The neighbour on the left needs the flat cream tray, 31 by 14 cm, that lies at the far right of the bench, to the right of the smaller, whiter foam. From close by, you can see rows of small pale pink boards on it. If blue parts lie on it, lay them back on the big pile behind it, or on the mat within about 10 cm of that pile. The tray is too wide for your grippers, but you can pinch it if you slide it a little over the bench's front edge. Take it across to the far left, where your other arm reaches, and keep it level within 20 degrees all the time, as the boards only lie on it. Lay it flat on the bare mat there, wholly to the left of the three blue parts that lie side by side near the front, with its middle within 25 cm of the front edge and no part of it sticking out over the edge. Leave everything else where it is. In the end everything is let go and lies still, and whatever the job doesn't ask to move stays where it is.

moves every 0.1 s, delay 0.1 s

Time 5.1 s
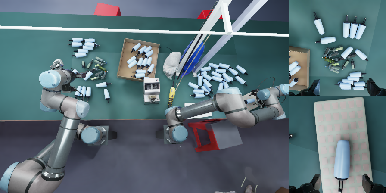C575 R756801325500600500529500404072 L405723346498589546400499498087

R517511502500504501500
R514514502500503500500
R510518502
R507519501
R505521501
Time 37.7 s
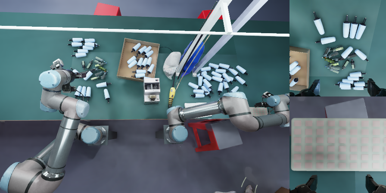C575 R771803311500600500400500502087 L405723346498589546400499498087

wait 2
R500501496503498497469
R499501491506494494469
R499501486510490490469
R499501482513487488490
R498501483513487488478
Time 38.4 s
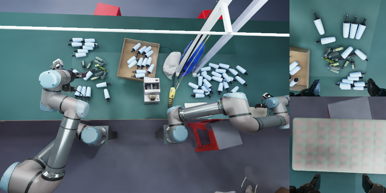C575 R771803310503600504400503498070 L405723346498589546400499498087

R498501482513486487493
R498501481514486487500
R498501483513487488500
R498501481513486487500
R498500480514486487500
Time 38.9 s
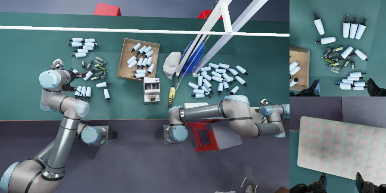C575 R771804304514597520403517485056 L405723346498589546400499498087

R498500482513487488500
R498500481513486487500
R498500481514486486500
R498500483512487488500
R498500482513486487500
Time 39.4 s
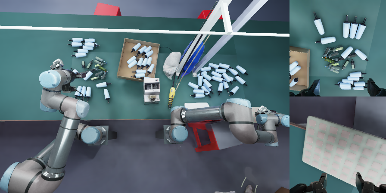C575 R771804298522591536408532475056 L405723346498589546400499498087

R497500481514485487500
R498500483513487488500
R497500481514486487500
R497500480514486487500
R498501482513487488500
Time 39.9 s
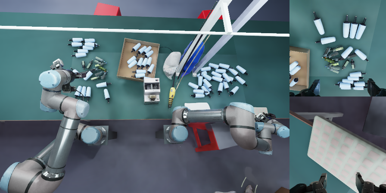C575 R770804293526581552418547468056 L405723346498589546400499498087

R497502481513486487500
R497502481514486487500
R497502482513487488500
R497502481514486488500
R497502480514486487500
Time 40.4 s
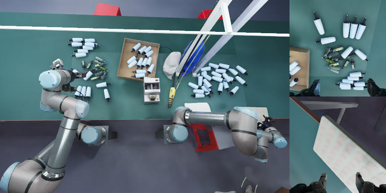C575 R770804287527569567430562465056 L405723346498589546400499498087

R497502482513487488500
R498501481513487487500
R498501480514486487500
R498501482513487488500
R498503481515486487500
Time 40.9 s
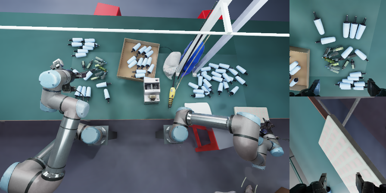C575 R769805282524556579443575465056 L405723346498589546400499498087

R498505481516484485500
R498510484518483484500
R498514487518482483500
R499513491515486486500
R500514494514487487500
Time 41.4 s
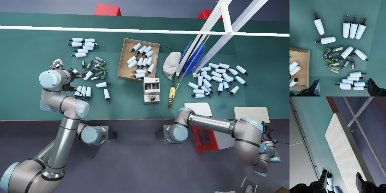C575 R768807277516538591461587470056 L405723346498589546400499498087

R500514495513488488500
R500515496513488489500
R500512497510491491500
R499511497509491492500
R499511498509491492500
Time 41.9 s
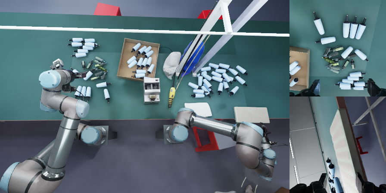C575 R768811275508524597475594478056 L405723346498589546400499498087

R499511498509491492500
R499511498509491492500
R499510498507493493500
R500509499507493494500
R500509499506494494500
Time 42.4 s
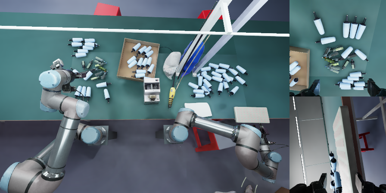C575 R768813275501515599484598485056 L405723346498589546400499498087

R500508499506494495500
R499508500506494495500
R499507500505495495500
R499507500505495496500
R499507500504495496500
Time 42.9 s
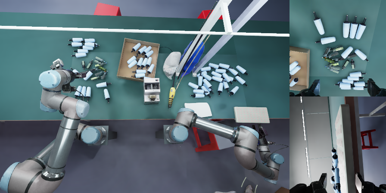C575 R768816274495509599490599491056 L405723346498589546400499498087

R499506500504496497500
R499506500504496497500
R500505500503497497500
R500505500503497497500
R500505501503497497500
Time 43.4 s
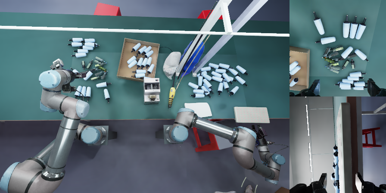C575 R767817274491505599494600494056 L405723346498589546400499498087

R499505501503497497500
R499506501503496498500
R499506500503496498500
R499506500503496498500
R500505500503497497500
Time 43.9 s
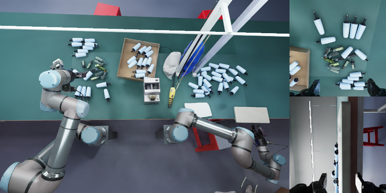C575 R767818273488502599497600497056 L405723346498589546400499498087

R500505501503497498500
R500504501502498498500
R500503501
R499502501
R499502501
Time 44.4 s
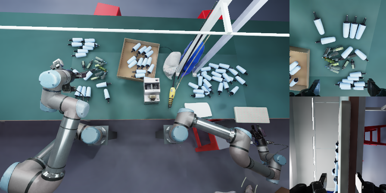C575 R767819273486500599500600500056 L405723346498589546400499498087

hold
hold
hold
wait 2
R500500504500500500490
R499499508500500500490
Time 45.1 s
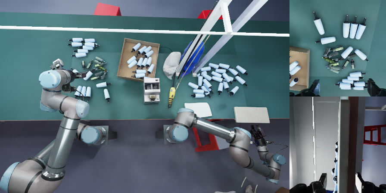C575 R767820274485500599500600500056 L405723346498589546400499498087

R499499512500500500490
R499498512
R500497512
R500498512
R500497511
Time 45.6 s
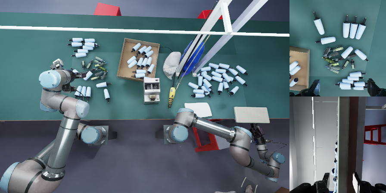C575 R767820277485500599500600500046 L405723346498589546400499498087

R500498511
R500498510
R500498509
R500498507
R500497507
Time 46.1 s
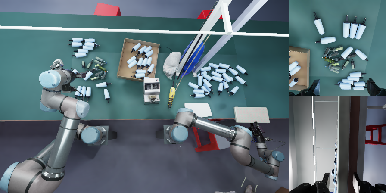C575 R766820280485500599500600500046 L405723346498589546400499498087

R500497506
R500497506
R500497505
R500498505
R500498504
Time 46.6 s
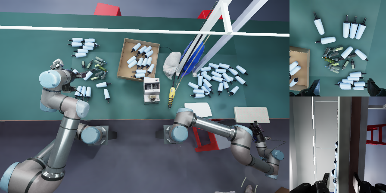C575 R766820282485500599500600500046 L405723346498589546400499498087

R500498504
R500498503
R500498503
R500498503
R500497504
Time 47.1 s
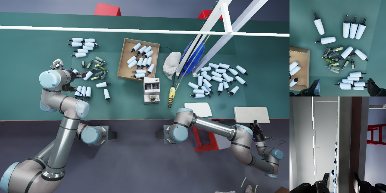C575 R766820283485500599500600500046 L405723346498589546400499498087

R501497504
R501497504
R501498503
R501498502500500500460
R501497501500500500460
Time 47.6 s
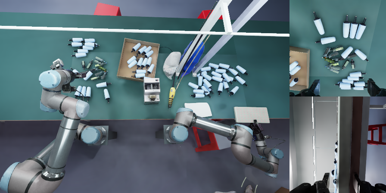C575 R766820284485500599500600500046 L405723346498589546400499498087

R501497501500500500460
R501497500
R501497500500500500464
R500498500500500500478
R500498500500500500478
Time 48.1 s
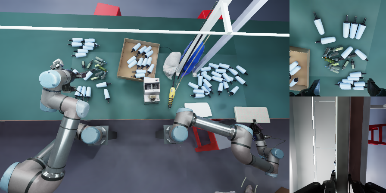C575 R766820285485500599499600500022 L405723346498589546400499498087

R500499500500500500478
hold
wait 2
R500491500
R499481500
R495471500
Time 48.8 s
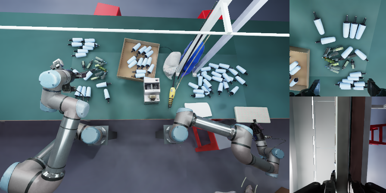C575 R766818284485500599499600500022 L405723346498589546400499498087

R490464501
R485464501
R481465501
R479468501
R478471501
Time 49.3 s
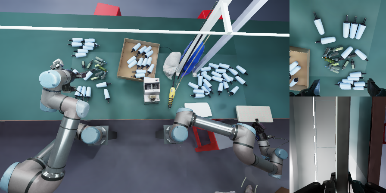C575 R763809285485500599499600500022 L405723346498589546400499498087

R478472501
R478473501
R478473501
R477473501
R477473501
